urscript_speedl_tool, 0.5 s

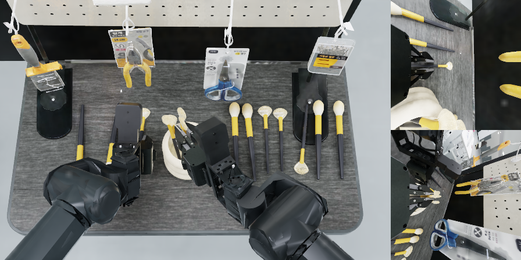R -22 994 416, -47 44 76, 86 5 51, 7. L -124 1119 445, 3 76 65, 100 0 -4, 18. Camera 1143, 0 92 39, 100 0 0

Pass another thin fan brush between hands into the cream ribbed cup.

speedl(in_tool([0.000, 0.000, 0.000, 0.00, -0.02, 0.00]), a=5) # right
rq_move(169) # right
speedl(in_tool([-0.004, 0.001, 0.005, -0.02, 0.00, 0.01]), a=5) # left
rq_move(255) # left
